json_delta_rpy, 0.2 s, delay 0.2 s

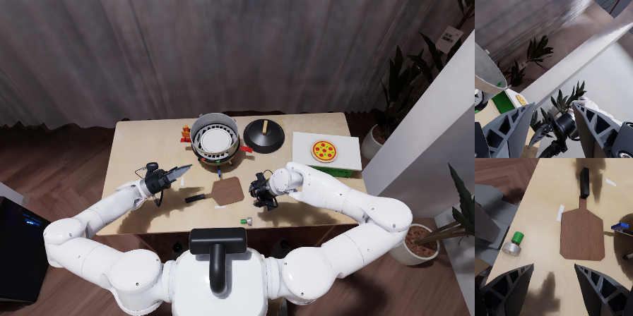R 351 -114 120, 7 46 -89, 93 29 23, 49. L 418 140 249, 30 -91 29, -64 4 77, 44. Camera -100 -43 1224, 50 -1 -87, -3 -100 -1

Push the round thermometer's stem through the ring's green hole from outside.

{"right": {"position": {"x": -13.1, "y": -2.9, "z": -17.4}, "rotation": {"roll": 4.2, "pitch": 5.1, "yaw": -3.4}, "grip": 0.59}, "left": {"grip": 0.52}}
